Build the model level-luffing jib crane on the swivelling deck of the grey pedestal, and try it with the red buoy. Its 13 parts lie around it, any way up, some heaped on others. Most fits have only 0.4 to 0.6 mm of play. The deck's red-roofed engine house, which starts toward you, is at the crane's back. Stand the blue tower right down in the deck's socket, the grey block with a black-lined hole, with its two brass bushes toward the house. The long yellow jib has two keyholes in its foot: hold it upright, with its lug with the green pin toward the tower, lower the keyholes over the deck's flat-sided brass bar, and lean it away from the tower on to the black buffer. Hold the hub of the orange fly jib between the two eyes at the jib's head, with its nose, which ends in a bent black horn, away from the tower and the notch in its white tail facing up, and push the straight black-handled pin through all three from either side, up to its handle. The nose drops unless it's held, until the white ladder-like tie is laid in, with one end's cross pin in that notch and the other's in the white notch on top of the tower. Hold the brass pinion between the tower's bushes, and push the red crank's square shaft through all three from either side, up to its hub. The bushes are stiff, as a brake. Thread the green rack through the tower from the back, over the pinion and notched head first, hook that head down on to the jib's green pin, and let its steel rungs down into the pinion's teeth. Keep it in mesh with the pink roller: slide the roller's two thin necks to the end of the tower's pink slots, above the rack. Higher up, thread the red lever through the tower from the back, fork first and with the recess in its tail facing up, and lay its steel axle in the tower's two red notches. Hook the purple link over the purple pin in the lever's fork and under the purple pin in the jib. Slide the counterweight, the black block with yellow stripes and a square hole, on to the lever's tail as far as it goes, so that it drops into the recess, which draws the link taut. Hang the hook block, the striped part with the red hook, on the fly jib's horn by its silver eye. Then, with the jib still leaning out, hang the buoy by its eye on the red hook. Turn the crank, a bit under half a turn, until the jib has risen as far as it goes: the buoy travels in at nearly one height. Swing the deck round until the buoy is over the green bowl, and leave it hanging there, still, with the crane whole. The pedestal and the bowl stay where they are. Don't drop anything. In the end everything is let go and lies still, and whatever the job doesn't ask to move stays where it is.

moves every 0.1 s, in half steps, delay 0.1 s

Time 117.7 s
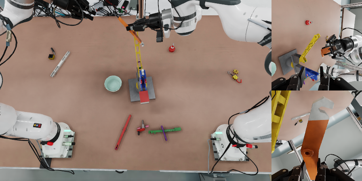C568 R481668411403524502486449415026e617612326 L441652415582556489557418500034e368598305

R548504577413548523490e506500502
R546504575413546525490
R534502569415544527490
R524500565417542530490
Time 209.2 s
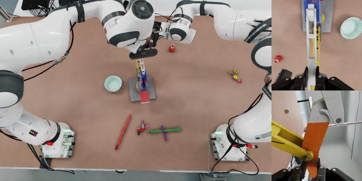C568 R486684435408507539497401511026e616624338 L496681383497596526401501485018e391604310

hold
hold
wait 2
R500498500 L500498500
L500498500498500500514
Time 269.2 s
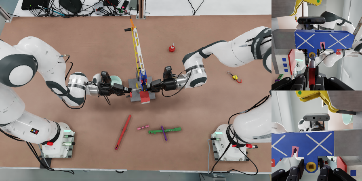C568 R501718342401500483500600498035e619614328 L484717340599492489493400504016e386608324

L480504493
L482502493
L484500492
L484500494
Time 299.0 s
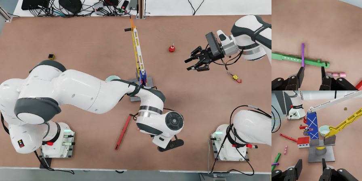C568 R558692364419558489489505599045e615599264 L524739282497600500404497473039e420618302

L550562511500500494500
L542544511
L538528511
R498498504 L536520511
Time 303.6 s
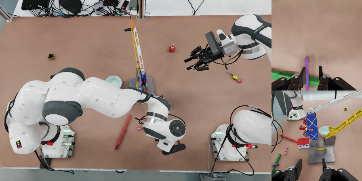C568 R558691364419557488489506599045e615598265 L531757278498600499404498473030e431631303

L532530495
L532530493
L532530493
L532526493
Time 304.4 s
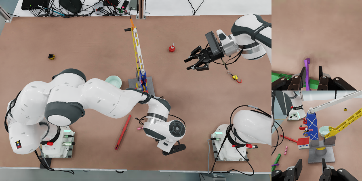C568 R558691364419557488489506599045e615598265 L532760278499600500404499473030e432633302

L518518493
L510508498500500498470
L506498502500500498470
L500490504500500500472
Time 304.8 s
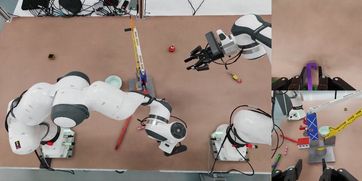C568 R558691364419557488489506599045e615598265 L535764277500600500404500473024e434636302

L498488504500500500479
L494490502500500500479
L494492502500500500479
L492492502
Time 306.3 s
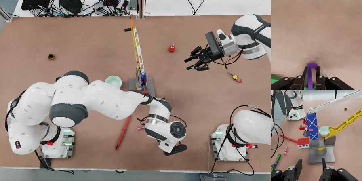C568 R558691364419557488489506599045e615598265 L534762278500600500404500473020e434635302

L504500496
L504500496
L504500496
L504500496
L502500496
L502500496
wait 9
L500498502500500500514
L500496502
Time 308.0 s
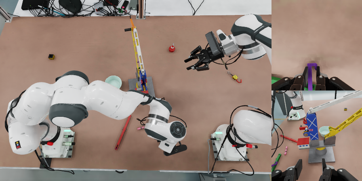C568 R558691364419557488489506599045e615598265 L534762278500600500404500473020e434635302

L500484502500500500509
L500472502
L500452504
L496438506504502502500
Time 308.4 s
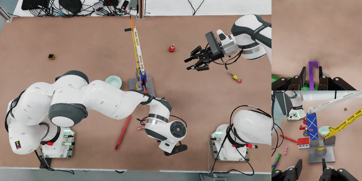C568 R558691364419557488489506599045e615598265 L535761277501600499404501472029e433634302

L490426512510502506500
L484422516514502510500
L484426516522500511509
L490434514528496513509
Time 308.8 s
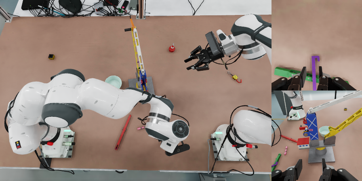C568 R558691364419558488489506599045e615598265 L535751279500600502404501472030e431630301

L498462510532494511510
L508488512536494507500
L515510518530496503500
L515522520524498501500
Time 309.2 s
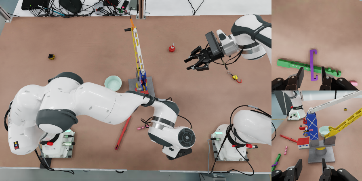C568 R558691364419558488489506599045e615598265 L533745278495599512405499470040e430628296

L515528524518498501500
L515528528516498502500
L517526526514498502500
L517522522514498500500
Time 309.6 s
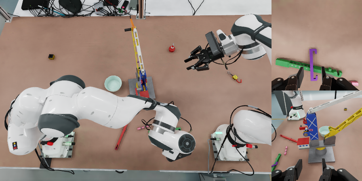C568 R558691364419558488489506599045e615598265 L533748279495598517405500470040e431630294

L517518518514500500500
L516512516512500500500
L516508514512500500500
L516506514512500498500
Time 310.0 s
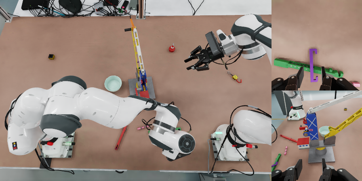C568 R558691364419558488489506599045e615598265 L533750280494598518405500469040e432631294

L516506516512500498500
L516506514512500500500
L512506510508500500500
L508506506
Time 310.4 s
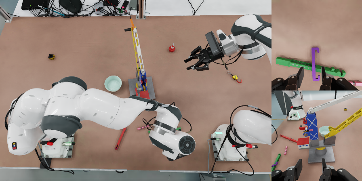C568 R558691364419558488489506599045e615598265 L534750281495598521405502469040e433631293

L504504504
L500500504
L498498504
L498496502
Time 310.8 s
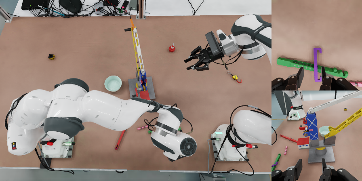C568 R558691364419558488489506599045e615598265 L536751281495597523405502469040e434633292

L498496500
L496498500
L496498500
L496498500
L496498500
L496498500
L496498500
L496498500
L496498500
L496498500
L496498500
L496498500
L496498500
L496498500
L496500498502500500500
L494504496504500498500
L494514492508500494492
L494524490512498490492
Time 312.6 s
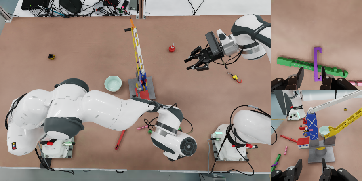C568 R558691364419558488489506599045e615598265 L535751282495597523405502469040e434633292

L498534490512498490492
L500540494510500490500
L504532500506500492500
L510530506504500494500
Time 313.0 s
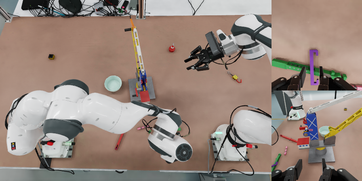C568 R558691364419558488489506599045e615598265 L533755280496596527405505469031e434633291

L512528508502498494500
L516530506502498494500
L516528502502500494500
L516532500502500494500
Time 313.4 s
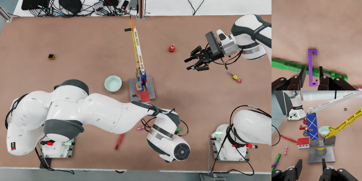C568 R558691364419558488489506599045e615598265 L532757282497596528405506469031e434633291

L518534499502500494500
L518532497502500494500
L518530497500500494500
L518528497500498494500
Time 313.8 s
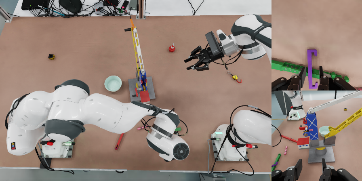C568 R558691364419558488489506599045e615598265 L532759283497596528405506470031e434634291

L518526497502498494500
L518524497502498494500
L518522495502500494500
L520520493502500494500
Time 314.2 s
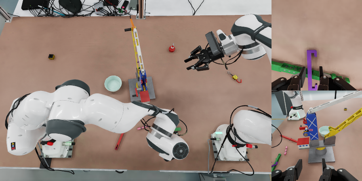C568 R558691364419558488489506599045e615598265 L532760283497596528405506469031e435634291

L520518493502500494500
L518518495502500494500
L518518495502500494468
L516516496500500496468
L512512496500500498470
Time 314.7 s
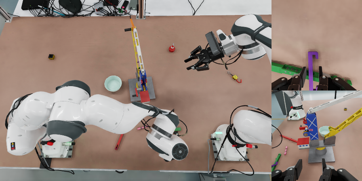C568 R558691364419558488489506599045e615598265 L533761283498596529405507469020e435635291

L510506498500498498488
L510504500500498498492
L508504500500500500492
L506504500500500500492
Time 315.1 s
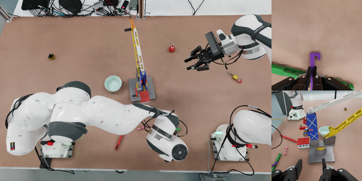C568 R558691364419558488489506599045e615598265 L534762282499596529405509469008e435635290

L504504500
hold
L498504500
L496504500
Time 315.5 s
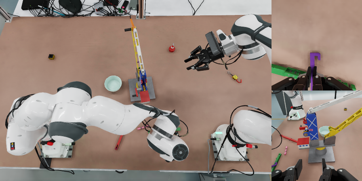C568 R558691364419558488489506599045e615598265 L535762282500596529405509469008e436636290

L496504500
L496504500
L496504500
L496504500
L496504500
L496504500
L496504500
L496504500
L496502500
L496500500
L496488500
L496476502
L494452500498498502492
L492428500498494500492
L484420494494480498492
L470416487490464496492
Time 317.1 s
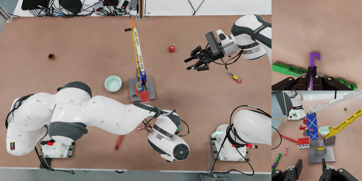C568 R558691364419558488489506599045e615598265 L536760282501596529406510468008e436635290

L455434479486442494492
L443454476482428493492
L437472476480416491492
L435482478478410491492
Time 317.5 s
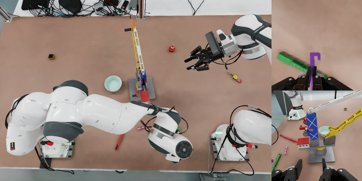C568 R558691364419558488489506599045e615598265 L535754280499597523419513443008e433632290

L442482486478406489492
L448478490478404487492
L452472495480404487492
L454468497480406489492
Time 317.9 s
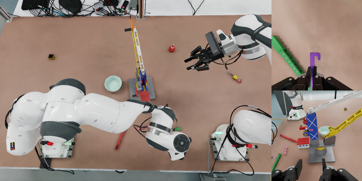C568 R558691364419558488489506599045e615598265 L531756277497599512455510411008e432630290

L456470499482414491492e456448517
L460472501484422492492
L462488501486440494492
L466502497488456496492
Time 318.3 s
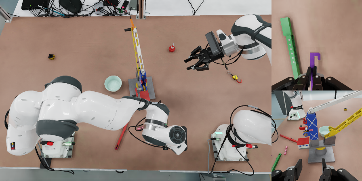C568 R558691364419558488489506599045e615598265 L529756277499600505497505400008e430627291

L468516495490472496492
L472524495492484498492
L476524495492490498492
L482522497494494500492
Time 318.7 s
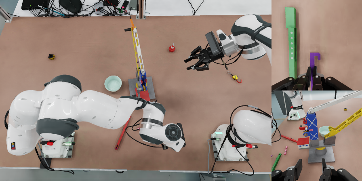C568 R558691364419558488489506599045e615598265 L527760277500600503510503401008e430628292

L486516496494494500492
L488508496494496500492
L490500496496496498492
L490498496496496498492
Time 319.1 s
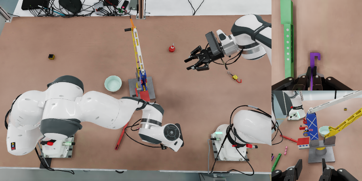C568 R558691364419558488489506599045e615598265 L526765277500600502511502401008e431629292

L490498496496496498492
L490498496
L490498496
L490498496
L490498496
L490498496
L488498496
L488498496
L488498496
L488498496
L494500498498498500492
L498500500500500500492
L498500500500500500516
L498498500500500500516
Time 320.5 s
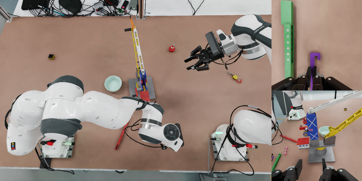C568 R558691364419558488489506599045e615598265 L527765277500600502511502401008e431629292

L498498500500500500516
L500496498500500500505
L500496498
L500496498
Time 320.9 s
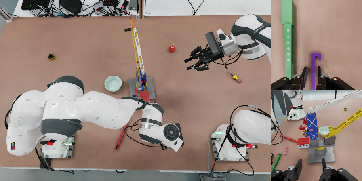C568 R558691364419558488489506599045e615598265 L527765277500600502511502401024e431629292

L500496498
L500496498
L500496498
L498496498
L498494498
L498492498
L498484498
L498474496
L498454498
L498434498
L492408506
L482388513500502504500
L469370525500504506510
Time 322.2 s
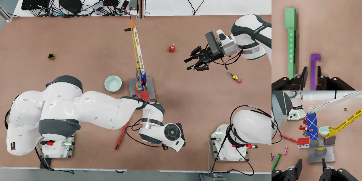C568 R558691364419558488489506599045e615598265 L529760277502600503511503401024e430628292

L459362535498506506510
L451364541496508506515
L441372544492508504506
L439404534492508504506
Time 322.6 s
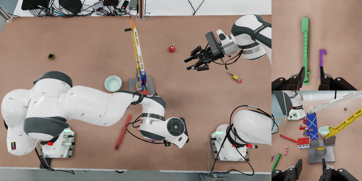C568 R558691364419558488489506599045e615598265 L529744282502600504510504401037e423620292

L439434524492508504500
L446468510492506504500
L454490499494504504500
L462500495494504504500
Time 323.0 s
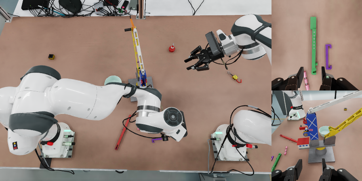C568 R558691364419558488489506599045e615598265 L525735287502600502508502400040e417615294

L468500493494504502500
L476496493494504502500
L480490495494504500500
L482488495494504500500
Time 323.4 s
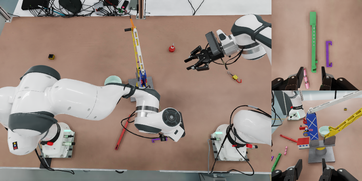C568 R558691364419558488489506599045e615598265 L523737287500600502508502400040e417615294

L484488494494504500500
L482488495494502500500
L482488495494502500500
L484486498
L486486500
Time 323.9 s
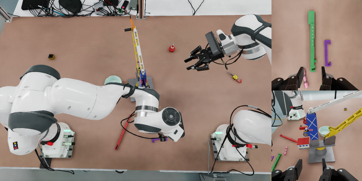C568 R558691364419558488489506599045e615598265 L522737286500600500507500400040e417614294

L490488500
L492490500
L496496498
hold
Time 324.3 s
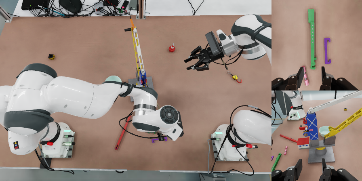C568 R558691364419558488489506599045e615598265 L520736287500600499506499400040e415613295

L502504500
L504504500
L504504500
L504504500
L504504500
L504504500
L504504500
L504504500
L504504500
L504504500
L504502500
L504502500
L504502500
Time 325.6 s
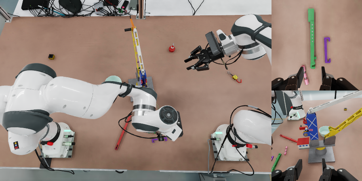C568 R558691364419558488489506599045e615598265 L520736286500600499506499400040e415613294

L504500500
L504500500
L504498500
L504498500
L506500502
L508504502
L518512503
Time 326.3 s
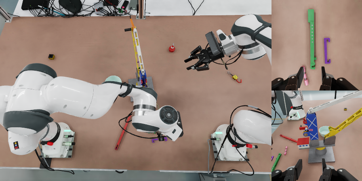C568 R558691364419558488489506599045e615598265 L520736286500600499506499400040e415613295

L528520503
L538530505
L546538507
L552542508
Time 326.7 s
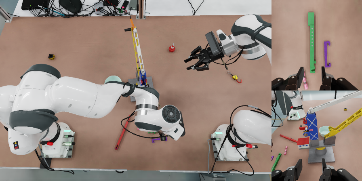C568 R558691364419558488489506599045e615598265 L524738287500600498507498400040e418616295

L554542510
L556542512506504502500
L556540514506506502500
L555538516506506502500
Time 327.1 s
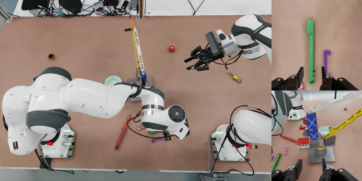C568 R558691364419558488489506599045e615598265 L531744287501600497508497400040e425622296

L553538516506504502500
L549536519508504504500
L545536519508506504500
L534536515508506504500
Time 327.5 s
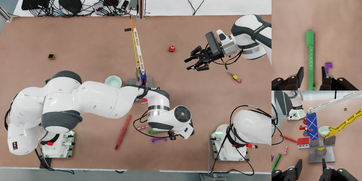C568 R558691364419558488489506599045e615598265 L539750288501600497508497400040e431630297

L524538513508506504500
L512540512506506504500
L504538512506504504500
L502526512506504502500
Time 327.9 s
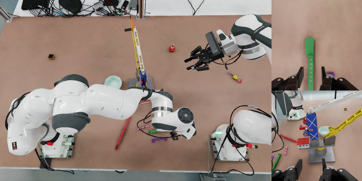C568 R558691364419558488489506599045e615598265 L542757288501600497508497400040e435636297

L502520514508504502500
L504516512508506500500
L506514510508506500500
L506510510506504498500
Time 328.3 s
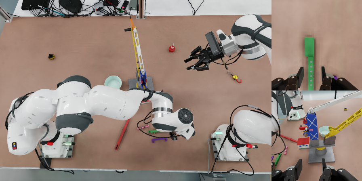C568 R558691364419558488489506599045e615598265 L542761289499600497507497400040e437638297

L506512510506504498500
L506514512506504498500
L504510512506504498500
L506510510506504498500
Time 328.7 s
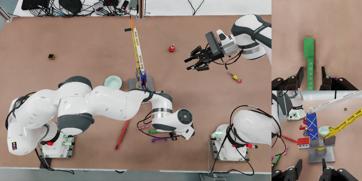C568 R558691364419558488489506599045e615598265 L542763289499600497507497400040e437640297

L506508510506504498500
L504506510508504500500
L504504510508504500500
L506502510508504500500
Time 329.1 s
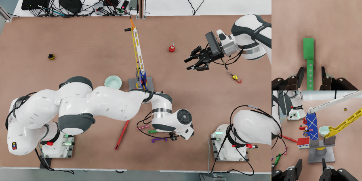C568 R558691364419558488489506599045e615598265 L542765289499600497507497400040e438640297

L506500510506504500500
L504498510506504500500
L504498510506504500500
L502498508506504500460
